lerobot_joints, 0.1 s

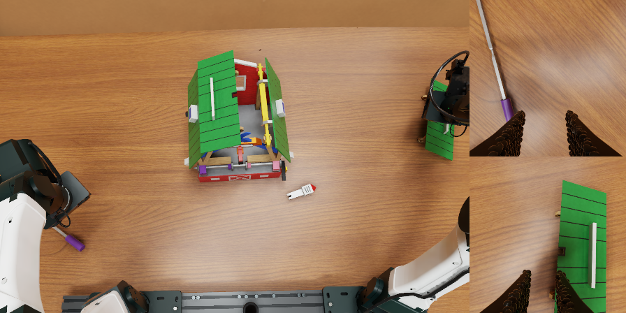R joints -28 114 80 -25 -7 -13, 439 -466 99, 50 -15 -85, -23 -97 3, 21. L joints 29 77 48 -46 -5 -14, 225 393 108, 19 20 -96, 69 -73 -2, 37. Camera 67 33 789, 35 0 -94, -2 -100 0
{"right_j1.pos": -27.6, "right_j2.pos": 113.6, "right_j3.pos": 79.7, "right_j4.pos": -24.8, "right_j5.pos": -6.8, "right_j6.pos": -13.2, "right_grip.pos": 21, "left_j1.pos": 28.7, "left_j2.pos": 77.0, "left_j3.pos": 47.8, "left_j4.pos": -46.2, "left_j5.pos": -5.4, "left_j6.pos": -14.0, "left_grip.pos": 38}

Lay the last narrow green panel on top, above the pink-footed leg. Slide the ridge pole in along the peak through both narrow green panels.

{"right_j1.pos": -31.7, "right_j2.pos": 116.7, "right_j3.pos": 82.0, "right_j4.pos": -24.4, "right_j5.pos": -5.6, "right_j6.pos": -16.0, "right_grip.pos": 20, "left_j1.pos": 35.5, "left_j2.pos": 73.0, "left_j3.pos": 41.0, "left_j4.pos": -43.8, "left_j5.pos": -3.8, "left_j6.pos": -10.9, "left_grip.pos": 38}
